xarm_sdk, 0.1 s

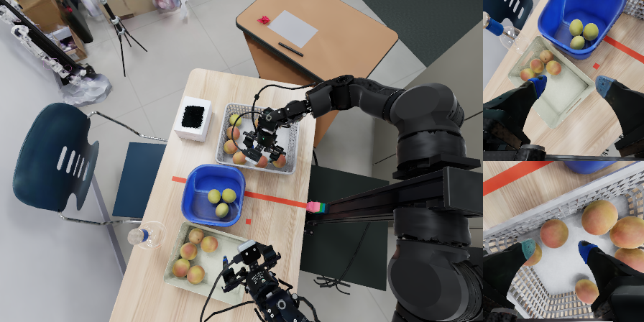R 296 -140 66, 3 28 -96, 93 -35 -8, 68. L 309 191 187, 53 -41 -75, -77 -60 -22, 77. Camera 314 132 850, 6 -29 -95, -98 -20 0
right.set_servo_cartesian([295.7, -139.8, 65.6, -175.5, -15.5, 68.1])
right.set_gripper_position(612)
left.set_servo_cartesian([309.2, 190.6, 187.0, -163.7, -39.0, -62.4])
left.set_gripper_position(701)

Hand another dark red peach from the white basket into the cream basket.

right.set_servo_cartesian([290.8, -133.7, 36.9, -174.1, -14.9, 68.0])
right.set_gripper_position(616)
left.set_servo_cartesian([309.3, 190.8, 187.0, -163.7, -39.0, -62.3])
left.set_gripper_position(709)
